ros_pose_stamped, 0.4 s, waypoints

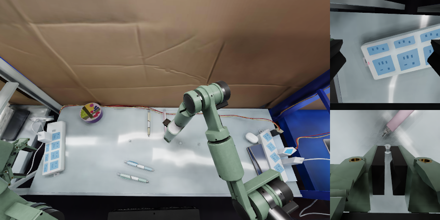R 525 -87 36, 6 9 -99, 73 -68 -2, 6. L 414 452 87, 1 0 -100, 100 1 1, 75. Camera 332 -40 654, 47 -3 -88, -2 -100 2
right_pose: {position: {x: 0.5246, y: -0.0867, z: 0.0362}, orientation: {x: -0.916, y: -0.398, z: -0.045, w: 0.030}}
right_gripper: {position: 0.0056}
left_pose: {position: {x: 0.4139, y: 0.4523, z: 0.0875}, orientation: {x: 0.705, y: 0.709, z: 0.003, w: 0.001}}
left_gripper: {position: 0.0754}

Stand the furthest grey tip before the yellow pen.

right_pose: {position: {x: 0.5019, y: 0.0133, z: 0.0216}, orientation: {x: -0.914, y: -0.403, z: -0.046, w: 0.024}}
right_gripper: {position: 0.0000}
